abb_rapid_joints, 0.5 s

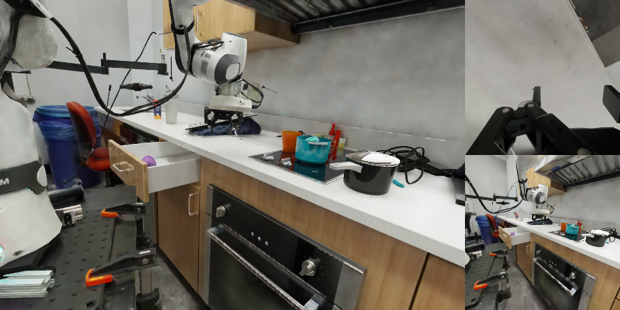R joints -24 33 55 -124 -18 156 -35, 506 365 73, 5 39 -92, -97 25 6, 68. Camera 214 -458 229, 37 89 -27, 93 -37 6
MoveAbsJ [-24.2,33.2,55.2,-124.5,-18.0,156.1,-35.2], vmax, fine, tool0;
g_MoveTo 68.4;

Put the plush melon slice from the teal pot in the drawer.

MoveAbsJ [-21.8,34.4,50.4,-113.9,-18.2,146.6,-32.1], vmax, fine, tool0;
g_MoveTo 68.3;
